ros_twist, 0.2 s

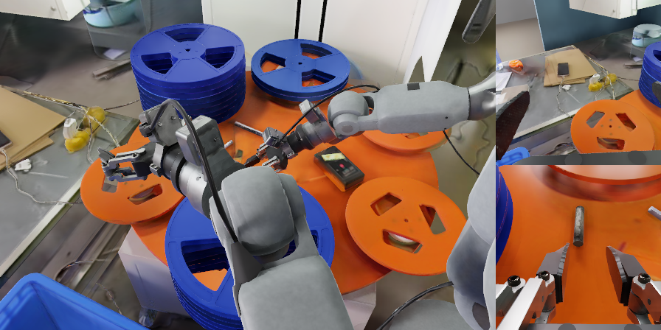R 549 -66 52, 56 60 -56, 73 -68 0, 36. L 547 220 388, 95 -13 -27, -13 -99 1, 100. Camera 102 478 808, 43 -54 -72, -79 -62 -1

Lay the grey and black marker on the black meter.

right_twist: {linear: {x: 0.045, y: 0.073, z: -0.019}, angular: {x: 0.00, y: 0.00, z: 0.00}}
right_gripper: {position: 0.037}
left_twist: {linear: {x: 0.000, y: 0.000, z: 0.000}, angular: {x: 0.00, y: 0.00, z: 0.00}}
left_gripper: {position: 0.100}
